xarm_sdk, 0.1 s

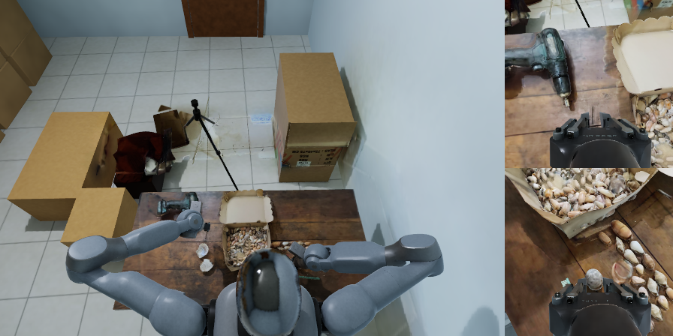R 274 -149 31, 16 24 -96, 83 -56 0, 28. L 431 253 109, 30 -3 -95, -11 -99 0, 20. Camera -93 38 1393, 56 -1 -83, -2 -100 1
right.set_servo_cartesian([273.5, -149.2, 30.5, 179.9, -16.6, 56.2])
right.set_gripper_position(231)
left.set_servo_cartesian([430.8, 253.0, 109.3, -179.8, -17.3, -6.6])
left.set_gripper_position(163)

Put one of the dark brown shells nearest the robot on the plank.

right.set_servo_cartesian([274.8, -147.7, 49.2, 179.8, -17.2, 56.2])
right.set_gripper_position(42)
left.set_servo_cartesian([430.7, 253.1, 109.2, -179.8, -17.3, -6.6])
left.set_gripper_position(167)
